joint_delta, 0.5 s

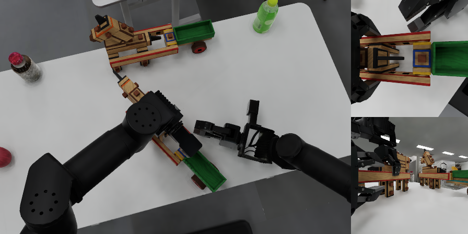R joints -31 -36 70 -62 -124 24 42, 460 -80 80, 50 87 0, 0 0 -100, 49. L joints -70 16 -101 -69 -21 1 -68, 494 30 75, 10 6 -99, -50 87 0, 95. Camera 239 46 1045, 27 -7 -96, -25 -97 0

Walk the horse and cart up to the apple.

R500500500500500500500501 L516503513486469519491459
